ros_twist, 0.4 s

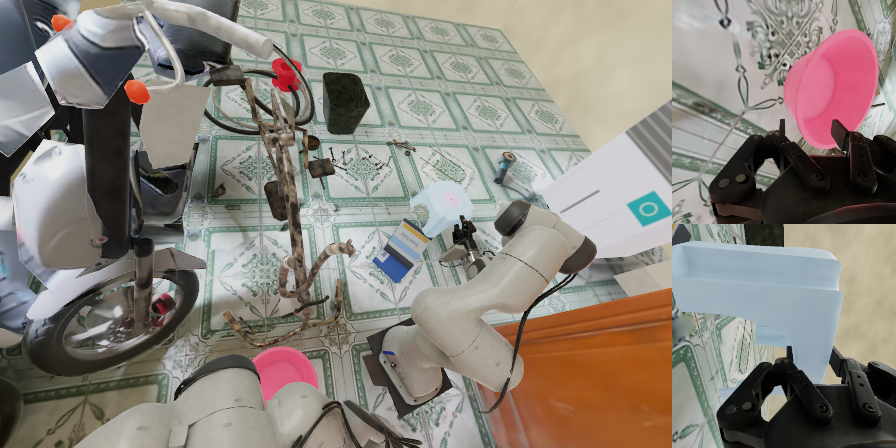R 368 -931 279, 95 -32 0, 0 0 100, 48. L -120 -71 197, 46 22 -86, 77 38 51, 61. Camera 80 1 1229, 39 -34 -86, -38 -91 18

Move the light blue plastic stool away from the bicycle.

right_twist: {linear: {x: -0.064, y: -0.095, z: -0.009}, angular: {x: 0.01, y: -0.01, z: -0.29}}
right_gripper: {position: 0.008}
left_twist: {linear: {x: 0.000, y: 0.000, z: 0.000}, angular: {x: 0.00, y: 0.00, z: 0.00}}
left_gripper: {position: 0.060}
